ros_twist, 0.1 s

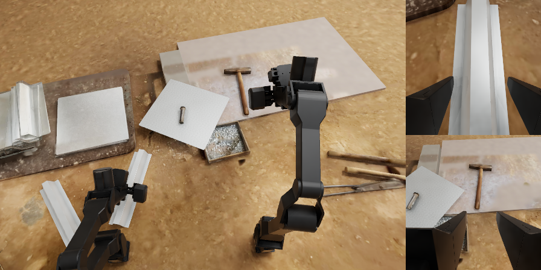R 388 -282 337, 74 8 -67, 11 -99 0, 34. L 235 234 22, 60 -14 -79, -23 -97 0, 62. Camera -119 -40 925, 53 -2 -85, -6 -100 -1

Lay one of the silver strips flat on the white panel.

right_twist: {linear: {x: 0.000, y: 0.000, z: 0.000}, angular: {x: 0.00, y: 0.00, z: 0.00}}
right_gripper: {position: 0.034}
left_twist: {linear: {x: -0.006, y: 0.001, z: -0.023}, angular: {x: 0.00, y: 0.00, z: 0.00}}
left_gripper: {position: 0.062}
